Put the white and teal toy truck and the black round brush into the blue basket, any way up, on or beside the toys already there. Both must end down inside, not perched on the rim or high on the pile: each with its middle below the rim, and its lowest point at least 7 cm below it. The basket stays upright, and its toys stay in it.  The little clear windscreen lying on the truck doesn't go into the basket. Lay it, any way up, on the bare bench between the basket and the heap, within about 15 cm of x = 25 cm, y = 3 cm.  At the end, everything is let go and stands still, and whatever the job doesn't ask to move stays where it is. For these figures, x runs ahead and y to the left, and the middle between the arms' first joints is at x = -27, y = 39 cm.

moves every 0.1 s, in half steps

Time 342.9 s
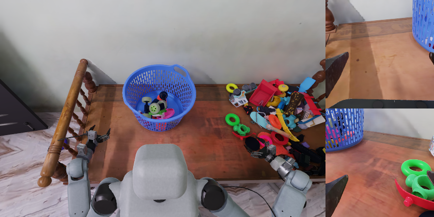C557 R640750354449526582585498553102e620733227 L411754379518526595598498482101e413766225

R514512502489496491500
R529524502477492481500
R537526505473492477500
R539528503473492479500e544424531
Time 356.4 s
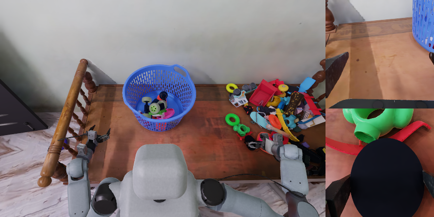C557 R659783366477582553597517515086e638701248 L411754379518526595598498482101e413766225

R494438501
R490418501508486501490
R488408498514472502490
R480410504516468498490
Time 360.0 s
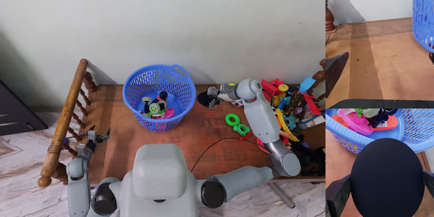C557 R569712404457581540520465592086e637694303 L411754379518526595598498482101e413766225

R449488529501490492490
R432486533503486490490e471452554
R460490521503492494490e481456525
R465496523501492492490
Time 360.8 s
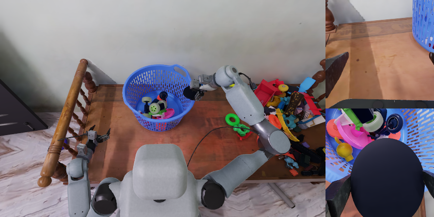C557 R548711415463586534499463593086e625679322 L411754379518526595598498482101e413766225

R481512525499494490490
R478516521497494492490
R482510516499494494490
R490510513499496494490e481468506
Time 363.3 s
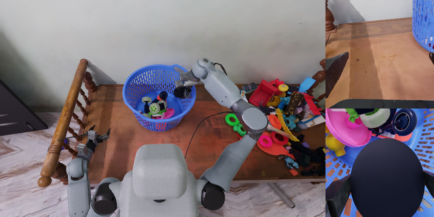C557 R535728429478595522475473593086e601663338 L411754379518526595598498482101e413766225

R492568531492490481490
R497550521495496489490
R499548520495496489490
R497556525494494487490e441500530
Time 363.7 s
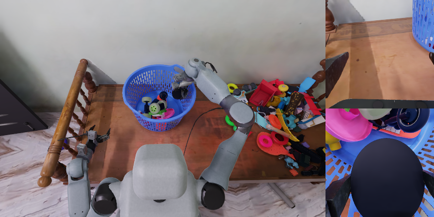C557 R533739433487598516468480593086e591664345 L411754379518526595598498482101e413766225

R491574523492492485490e428506537
R502546518497496488490
R504548516497498492490
R500560516497496492490
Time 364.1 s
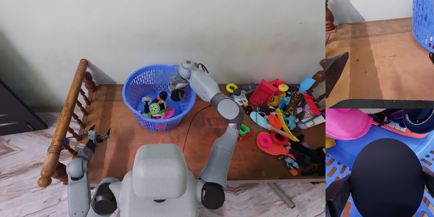C557 R532749437493599513463485592086e582666350 L411754379518526595598498482101e413766225

R496578515495496491490
R499548508497498494490
R501546506e483512510
R503560506500500498490e487516510
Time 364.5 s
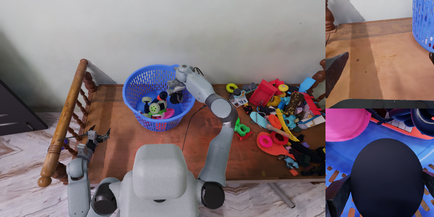C557 R532761439496599512461487591086e578671353 L411754379518526595598498482101e413766225

R504574499
R500570498
R502556500
R502548500
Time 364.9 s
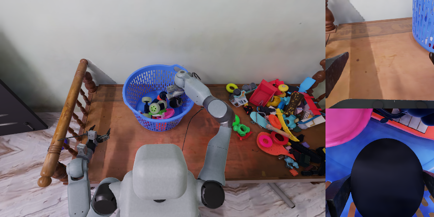C557 R532772439496599511461488591086e576675355 L411754379518526595598498482101e413766225

R502540498
R500530498
R500524498
R500522500
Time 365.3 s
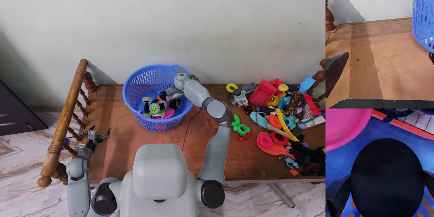C557 R531778438496599511461489591086e576678356 L411754379518526595598498482101e413766225

R502520500
R502520500
R502518500
R502518500
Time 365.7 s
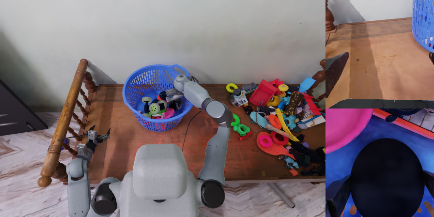C557 R532781438496599511461489591086e576680357 L411754379518526595598498482101e413766225

R502516500
R502510500
R500504502
hold
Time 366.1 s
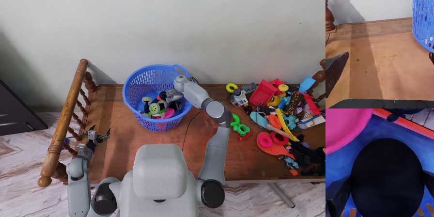C557 R531783438497599511461489591086e576680357 L411754379518526595598498482101e413766225

hold
hold
hold
hold
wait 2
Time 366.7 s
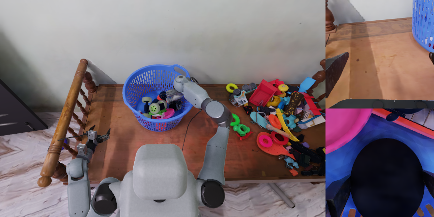C557 R532783439497599511461489591086e576681357 L411754379518526595598498482101e413766225

R500500500500500500517
R500500500500500500517
R500500500500500500515
R500500500500500500506
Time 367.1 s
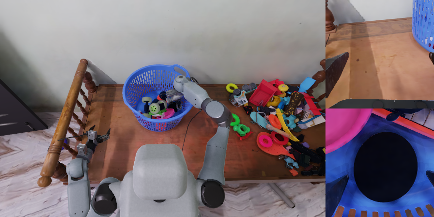C557 R532783439497599511461489591101e576680357 L411754379518526595598498482101e413766225

hold
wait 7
R500470500
R500438500
R499400504502500500478
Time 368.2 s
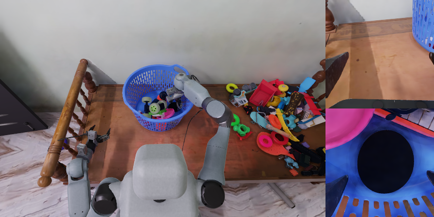C557 R532776438498599510461490591099e576677356 L411754379518526595598498482101e413766225

R496384502502500502478
R500378502505502505466
R506378501507504507478
R518380500512510513476
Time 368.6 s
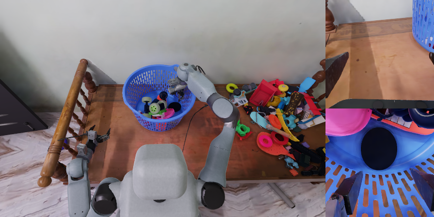C557 R534752438495599514464485592063e581667350 L411754379518526595598498482101e413766225

R522384497516514516485
R532386496519516520482
R529388492521516522488
R537392491523518523485e581462423
